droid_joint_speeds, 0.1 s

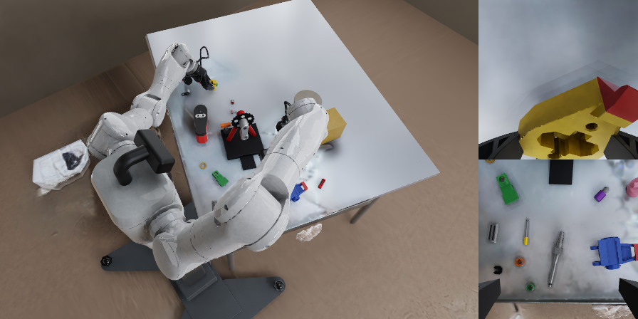R joints 64 -70 -65 -93 90 38 65, 391 -122 334, -5 21 -98, 94 -32 -12, 89. L joints -132 55 71 -42 -137 -35 71, 539 537 39, 49 -12 -87, 24 97 0, 61. Camera -6 -449 1199, 30 41 -86, 81 -59 0

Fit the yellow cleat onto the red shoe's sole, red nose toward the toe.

[0.00, 0.00, 0.00, 0.00, 0.00, 0.00, 0.00, 0.01, 0.13, -0.01, 0.03, -0.28, 0.06, -0.02, -0.02, 0.77]
